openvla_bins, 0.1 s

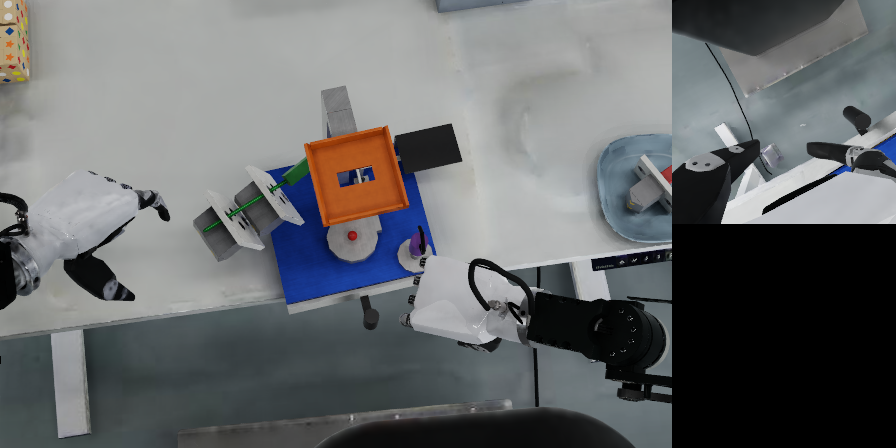R 119 121 1069, -6 43 90, -93 -36 12, 33, tips -15 118 192, -16 177 201, -26 128 150, -48 134 144, -69 139 137. L -199 30 1022, 60 44 67, 36 -89 27, 83, tips 57 104 193, 57 206 200, 60 136 146, 80 139 136, 101 145 128. Camera 1181, 0 -29 -96

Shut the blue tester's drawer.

130 128 127 128 128 128 101 128 128 128 128 128 128 128 128 128 128 128 128 128 128 128 128 128 128 128 128 128 226 128 128 128 128 128 128 128 128 128 128 128 128 128 128 128
